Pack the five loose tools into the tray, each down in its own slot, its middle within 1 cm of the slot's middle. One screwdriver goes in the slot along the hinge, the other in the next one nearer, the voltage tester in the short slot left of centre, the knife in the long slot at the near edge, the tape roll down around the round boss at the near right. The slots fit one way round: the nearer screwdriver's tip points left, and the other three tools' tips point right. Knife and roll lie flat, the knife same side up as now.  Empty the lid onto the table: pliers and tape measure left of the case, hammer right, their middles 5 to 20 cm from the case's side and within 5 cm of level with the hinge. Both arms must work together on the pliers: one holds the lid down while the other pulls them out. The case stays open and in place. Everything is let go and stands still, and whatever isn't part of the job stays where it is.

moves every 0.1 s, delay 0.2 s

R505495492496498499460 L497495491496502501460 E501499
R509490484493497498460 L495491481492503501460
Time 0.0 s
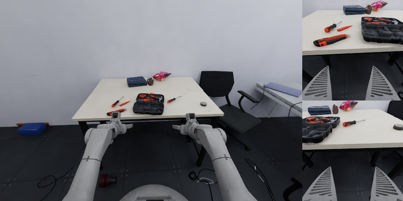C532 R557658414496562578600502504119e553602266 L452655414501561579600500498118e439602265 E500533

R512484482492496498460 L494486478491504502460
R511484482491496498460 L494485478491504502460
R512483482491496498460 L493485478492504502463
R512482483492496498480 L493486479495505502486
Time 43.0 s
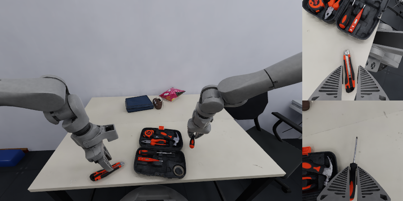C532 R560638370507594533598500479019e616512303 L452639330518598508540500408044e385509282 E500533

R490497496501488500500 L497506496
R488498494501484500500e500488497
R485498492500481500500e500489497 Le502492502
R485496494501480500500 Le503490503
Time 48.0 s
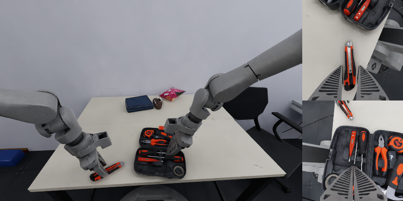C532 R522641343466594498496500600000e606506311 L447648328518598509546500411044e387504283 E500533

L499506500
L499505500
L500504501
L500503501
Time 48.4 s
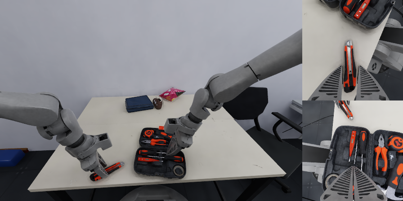C532 R522641343466594498496500600000e606506311 L447650328518598509546500411044e387505285 E500533

L500502500500500500494
L500501500500500499494
L500501500500500499488
L500500500500500500488
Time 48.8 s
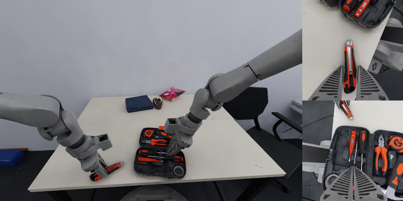C532 R522641343466594498496500600000e606506310 L447651328518598510546500411041e387505285 E500533

L500500500500500500488
L500500499500501500488
L500500499500501500494
L501500500500500500494
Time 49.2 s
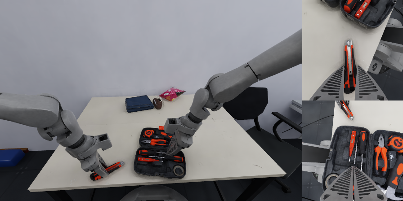C532 R522641343466594498496500600000e606506310 L447651328519598510546500411033e387505285 E500533

L501500500500500500494
L500500500500500500504
hold
hold
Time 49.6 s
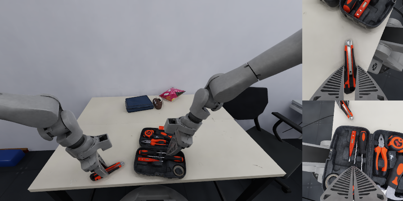C532 R522641343466594498496500600000e606506310 L447651328519598510546500411033e387505284 E500533

R504499515500505501500 L500485500
R507499529500510501500 L501470500
R509499536500512502500 L502461503
R505499524500508502500 L501472503
R505498525500508502500 L513484503501504500500
R504497532501510502500 L526491501500508500500
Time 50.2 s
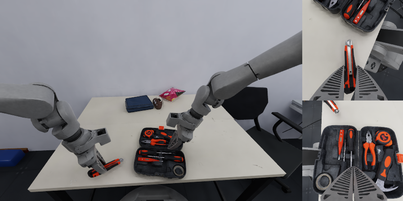C532 R525641353465594503507500600000e607508310 L447641328518598509545500411033e386501281 E500533

R507497538501512502500e504515500 L532493498500511500500
R505499524500508502500e504513500 L520498496499507500500
R507501522500508502500 L522501497499507500500
R507500529500510502500 L531501500500510500500
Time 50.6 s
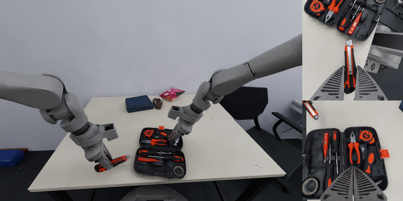C532 R527639366463593508520499598000e608511311 L456637329520598508536501407033e391496286 E500533

R507498537501511502500 L536502499500512501500
R505499525500508501500 L524503498499508501500
R504502520500507501500 L524504498499508501500
R505505523500508502500e499515503 L531502500500510500500e523502523
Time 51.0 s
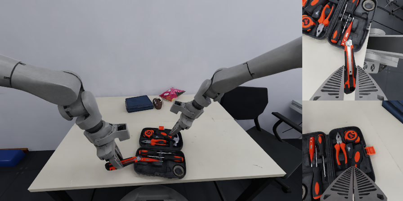C532 R530639376462592513532499595000e608514311 L468636329520598506524501403033e399493296 E500533

R506506528501509502500e498518504 L537502499500512500500e526503525
R506507518500506501500 L523504496499507500500
R502504507 L523504496498507501500
R498501501 L530501499499509500500
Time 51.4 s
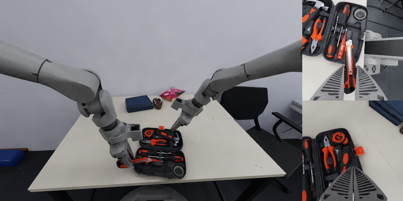C532 R532640386462591518542499591000e607518312 L480636330521598504511501401033e408493305 E500533

R497499500 L532501499500510500500
R498499500 L526502499500509500500
R498499500 L521505499499507500500
R497499500 L516507500499505500500
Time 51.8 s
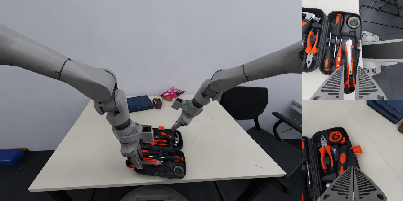C532 R533641387462591518543499590000e607519313 L490637330521598501499501400033e417493311 E500533

R498499500 L513508500500504500500
L511506500500503500500
L509505500
L508503501500502500500e504507504
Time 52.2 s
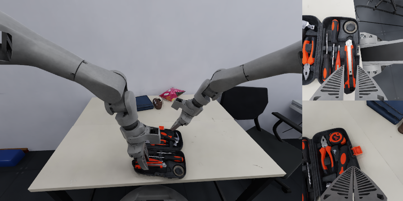C532 R532641387462591518543500590000e606519313 L496639330521598499493500400033e423494314 E500533

L507503501
L504504500500501500500
L504503500
L505503501500502500500
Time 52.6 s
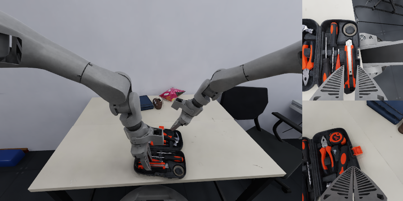C532 R532641386462591518543500590000e606519313 L499640330521598498490500400033e425496316 E500533

L505502502
L503501501
hold
hold
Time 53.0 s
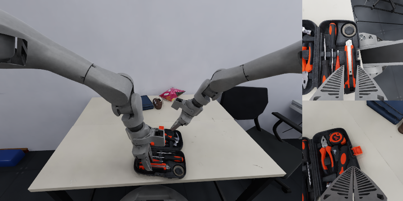C532 R532641387462591518543500590000e606519313 L500641330521598498488500401033e427497317 E500533

hold
L502504501
L503507501
L502505500
L501505501
L501506501
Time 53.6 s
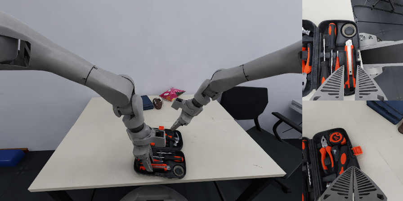C532 R532641387462591518543500590000e606519313 L501642330521598497488500401033e427498318 E500533

L500506501
L500506501
L500506502
L500506501
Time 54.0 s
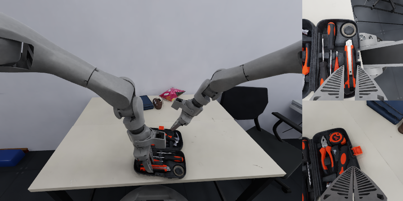C532 R532641387462591518543500590000e606519313 L501644330521598497488500401033e428499318 E500533

L500505501
L500503501500499500514
L500501501501499500506
hold
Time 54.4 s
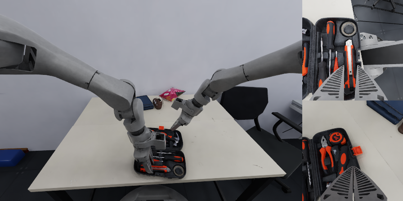C532 R532641387462591518543500590000e606519313 L501646330521598497488500401034e428501319 E500533

hold
hold
hold
hold
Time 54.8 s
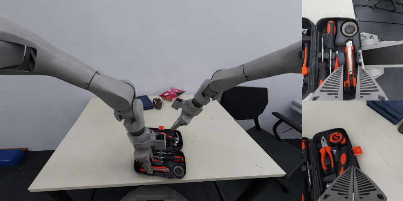C532 R532641387462591518543500590000e606520313 L501646330521598498489501401038e428500319 E500533

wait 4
R500504500500500500490 L499487507
R499509501 L499473514500499500500
R498508501 L499474516
R499507501 L498487526500497500500
R499506502 L497496534500496499500
R500506502 L498499538501496499500e499507502
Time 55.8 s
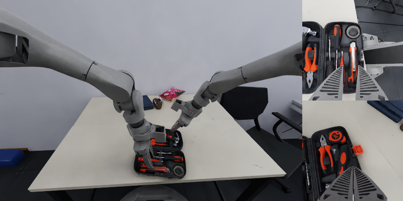C532 R532643386462591518543500590000e606521313 L501639334521598498490500400038e427496317 E500533

R500505502 L498500535500496499523
R500504502 L497501536499495499523
R500503502 L498501535500496499514
R500502502 L498501535500496500500
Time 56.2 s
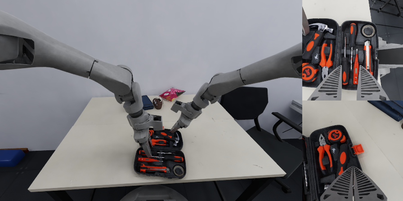C532 R532646386462591518543501590000e605522314 L500638348522597499496500400052e427498318 E500533

R500502502 L498501536500496500500
R500502502 L499500536500497499500e507511505
R501501502 L499500535500497499500e506513506
R501501502 L498502533500496500500
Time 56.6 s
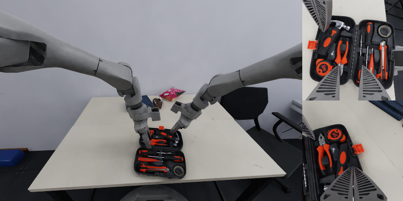C532 R532646386462591518543501590000e605523314 L498638362523597501502500400059e431500319 E500533

R501501502 L498502529500496500500
R501501502 L500501521
R501500502 L500503517
L500504515500499499500
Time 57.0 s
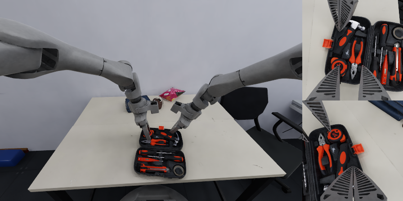C532 R532647386462591518543501590000e605523314 L497638374523597502507500400059e434504321 E500533

L499504513
L499504510
L500503509500499500500
L500503507
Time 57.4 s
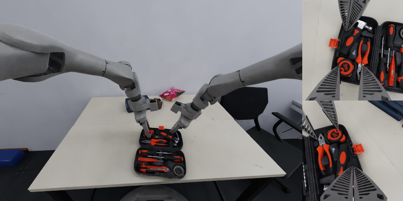C532 R532647386462591518543500590000e605523314 L497639380524597502509500400059e436507322 E500533

L500502506
L501501505
L500501505
L500502505
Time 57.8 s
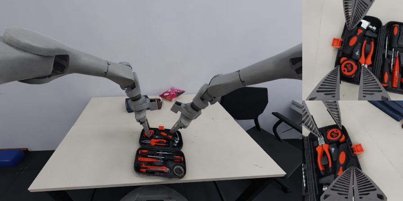C532 R532646387462591518543500590000e605523314 L497640383524597502510500401059e438508323 E500533

L500502504
L500501502
hold
hold
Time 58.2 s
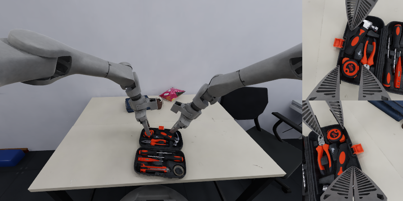C532 R532646387462591518543500590000e605523314 L497641384524597502510500401059e439509323 E500533

hold
R500501500 L500504501500499500500
L500509501
L500511500
L501509500
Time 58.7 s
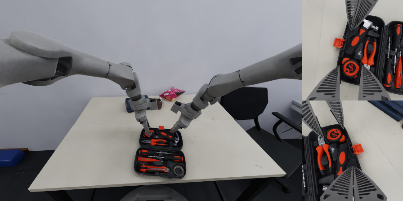C532 R532647387462591518543500590000e605523314 L497642384524597502510500401059e440510324 E500533

L501506501
L500505501
L499506501
L499506501
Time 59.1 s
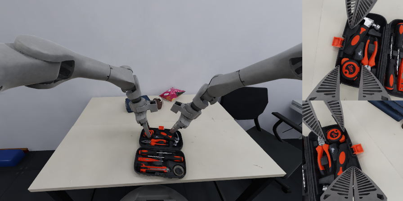C532 R532647387462591518543500590000e605523314 L497645384525597502511499401059e440512324 E500533

L500505502
L500504502
L500503501
L499502501
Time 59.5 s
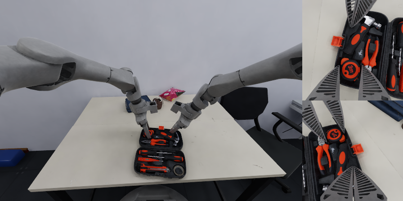C532 R532647387462591518543500590000e605523314 L497647384525597502511500401059e441513324 E500533

hold
L499501501501500500460
L499501501501500500460
L500500500500500500460
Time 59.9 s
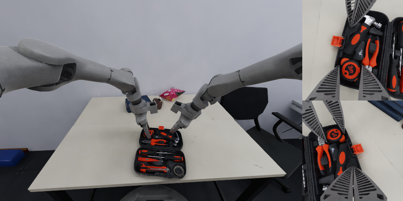C532 R532647387462591518543500590000e605523314 L497647384525597503511500401057e441513324 E500533

L500500500500500501460
L500501500500500501460
hold
hold
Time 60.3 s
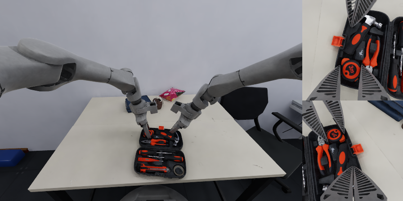C532 R532647387462591518543500590000e605523314 L497647385524597503511500401055e441513324 E500533

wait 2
L500500500
R500501499 L500499500
L500498500
L500497500
L500494500
L500493500
L500486499
L500480499
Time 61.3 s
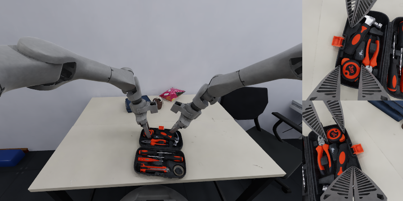C532 R532647387462591518543500590000e605523314 L497646385524597503510501401055e441512324 E500533

L493472502
L486467503
L488477503
L480489502500498500490
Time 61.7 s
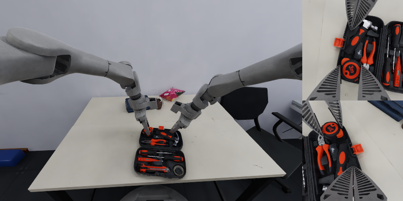C532 R532647387462591518543500590000e605523314 L496638384524597503510500401055e438508323 E500533

L469497499500497500490
L465498500e470500493
L468497495501492499490e465499489
L468500485499486499490
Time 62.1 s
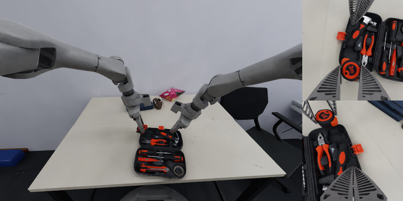C532 R532647387462591518543500590000e605523314 L486634384524597503512500401055e431504320 E500533

L472499486499487500490
L472498487500488500490
L470498484501486500490
L472498485500487500490
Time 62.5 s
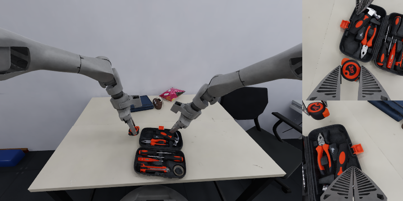C532 R532647387462591518543500590000e605523314 L475635379523597506527500404055e419503316 E500533

L472498485500488500490
L470498485500486500490e467507478
L473498486500487500490e470508479
L471502482499487500490
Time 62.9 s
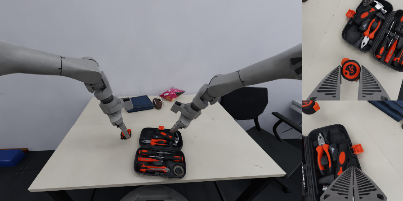C532 R532647387462591518543500590000e605523314 L464634373522597511544500410055e407503309 E500533

L470501481500486500490
L473500485500488500490
L473501485500487500490
L471503484500486500490
